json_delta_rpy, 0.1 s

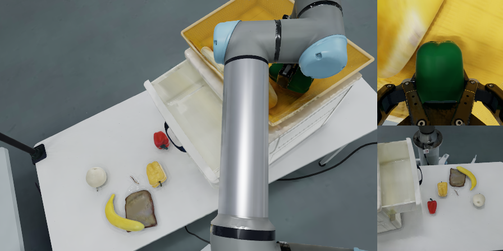R 585 -152 382, -1 0 -100, 86 -50 0, 66. Camera 149 0 1053, 39 16 -91, 6 -99 -15

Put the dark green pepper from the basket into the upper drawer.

{"arm": {"position": {"x": -1.4, "y": 2.8, "z": 24.4}, "grip": 0.29}}
